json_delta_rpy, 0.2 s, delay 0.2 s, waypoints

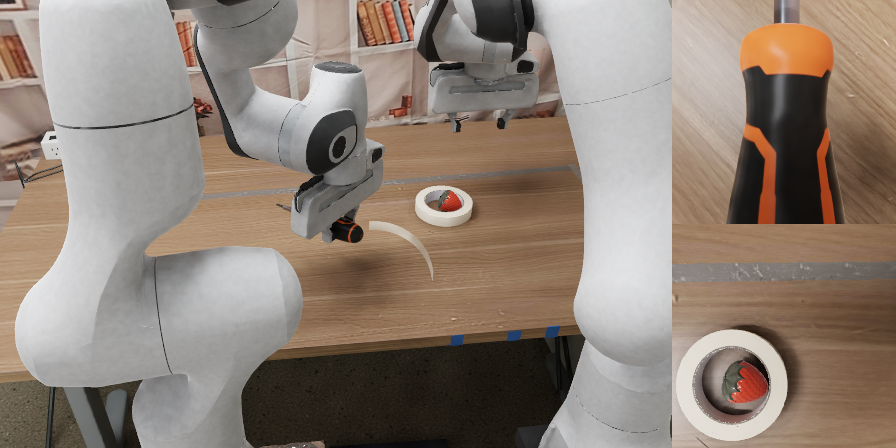R 613 -261 198, -1 0 -100, 0 -100 0, 77. L 411 37 129, -2 1 -100, 70 -71 -2, 38. Camera -449 139 773, 80 -9 -59, -12 -99 -1

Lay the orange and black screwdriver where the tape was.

{"right": {"position": {"x": 0.2, "y": 0.2, "z": 0.1}, "rotation": {"roll": -0.2, "pitch": -0.1, "yaw": 0.0}, "grip": 1.00}, "left": {"position": {"x": -37.1, "y": -58.1, "z": 3.2}, "rotation": {"roll": -0.5, "pitch": -1.1, "yaw": -15.8}, "grip": 0.42}}
